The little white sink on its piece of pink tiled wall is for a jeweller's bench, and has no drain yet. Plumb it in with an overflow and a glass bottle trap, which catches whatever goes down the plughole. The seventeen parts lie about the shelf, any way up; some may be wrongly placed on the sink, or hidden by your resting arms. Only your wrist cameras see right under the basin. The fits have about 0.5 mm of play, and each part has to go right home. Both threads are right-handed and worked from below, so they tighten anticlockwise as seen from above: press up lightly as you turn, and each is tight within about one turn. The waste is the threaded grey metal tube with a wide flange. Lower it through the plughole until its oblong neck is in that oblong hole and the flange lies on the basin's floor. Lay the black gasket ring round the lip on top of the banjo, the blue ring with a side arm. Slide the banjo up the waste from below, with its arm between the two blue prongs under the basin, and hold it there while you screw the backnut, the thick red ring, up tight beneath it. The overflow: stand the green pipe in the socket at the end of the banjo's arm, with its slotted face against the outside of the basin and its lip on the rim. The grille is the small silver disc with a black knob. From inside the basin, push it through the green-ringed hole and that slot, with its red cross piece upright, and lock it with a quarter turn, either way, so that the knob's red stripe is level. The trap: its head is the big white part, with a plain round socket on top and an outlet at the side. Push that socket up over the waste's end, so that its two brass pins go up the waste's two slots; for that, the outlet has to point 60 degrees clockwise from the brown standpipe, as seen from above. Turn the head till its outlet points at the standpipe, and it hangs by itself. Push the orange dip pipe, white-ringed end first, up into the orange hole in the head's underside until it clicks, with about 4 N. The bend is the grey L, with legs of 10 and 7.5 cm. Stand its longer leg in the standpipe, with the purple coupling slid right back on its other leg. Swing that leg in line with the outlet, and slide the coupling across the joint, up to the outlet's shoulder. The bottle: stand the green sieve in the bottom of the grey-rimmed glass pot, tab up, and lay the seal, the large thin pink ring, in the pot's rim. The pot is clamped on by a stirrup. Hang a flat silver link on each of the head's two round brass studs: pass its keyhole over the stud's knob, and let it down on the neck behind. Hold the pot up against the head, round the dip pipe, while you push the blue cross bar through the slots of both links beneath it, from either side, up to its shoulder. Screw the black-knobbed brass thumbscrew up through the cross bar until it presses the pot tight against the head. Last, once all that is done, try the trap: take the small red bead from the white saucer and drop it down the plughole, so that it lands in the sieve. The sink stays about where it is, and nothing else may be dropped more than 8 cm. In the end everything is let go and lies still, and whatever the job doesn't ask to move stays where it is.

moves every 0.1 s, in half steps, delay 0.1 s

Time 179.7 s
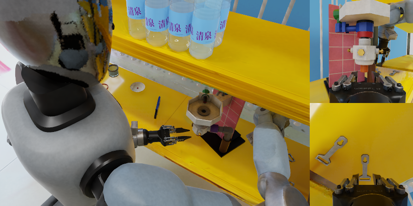C546 R634721389549586511478500598033e566643297 L538706407600498508508501400033e380675385

R516560499500500500494
R513544499500502500494
R510526501500502500490
R506518506500500500493
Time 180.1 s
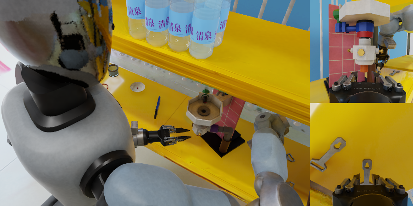C546 R636730389549586510479500598026e565645300 L538706407600498508508501400033e380675385

R503510503500500500482
R500504503500500500485
R497502503501500501491
R497500503501500501495
